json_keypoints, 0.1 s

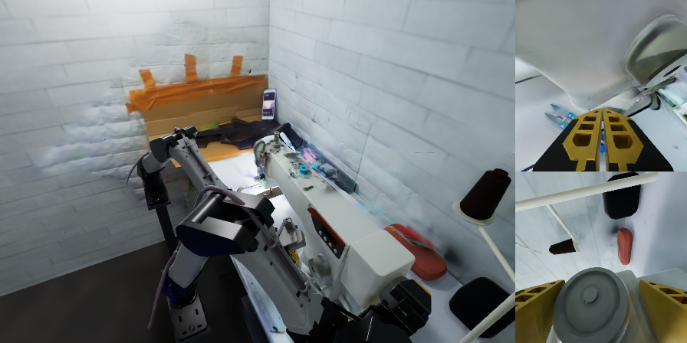R 393 -523 158, 96 23 -14, -18 15 -97, 94. L 297 -293 58, 76 -33 -56, -41 -91 -1, 0. Camera 19 -639 680, 35 72 -60, 90 -43 0
{"right": {"points": [277.6, -550.5, 174.2, 403.2, -531.4, 213.0, 383.1, -514.2, 102.1]}, "left": {"points": [205.8, -253.7, 125.6, 292.6, -302.1, 57.6, 300.7, -283.9, 57.9]}}

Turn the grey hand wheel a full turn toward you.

{"right": {"points": [283.3, -548.7, 207.5, 413.3, -524.8, 219.1, 372.8, -522.8, 113.1]}, "left": {"points": [205.5, -253.6, 122.9, 290.6, -303.0, 53.4, 298.9, -284.8, 53.6]}}
